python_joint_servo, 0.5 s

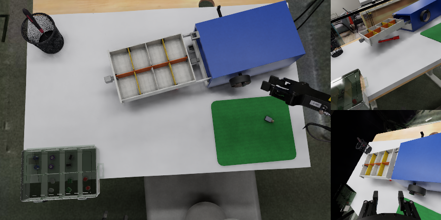R joints 20 81 -56 -127 102 4 1, 355 -100 203, 52 74 -42, 41 -65 -64, 39. L joints 29 69 84 -104 3 -32 80, 63 283 49, 89 -16 -44, -31 -90 -29, 45. Camera 204 146 816, 17 -1 -98, -6 -100 0
right.servo_j([0.348, 1.406, -0.972, -2.209, 1.774, 0.074, 0.013])
right.gripper.move(0.039)
left.servo_j([0.506, 1.208, 1.463, -1.811, 0.051, -0.563, 1.390])
left.gripper.move(0.045)

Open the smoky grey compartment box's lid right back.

right.gripper.move(0.041)
left.servo_j([1.034, 0.863, 0.593, -1.337, 0.632, -0.502, 1.390])
left.gripper.move(0.044)
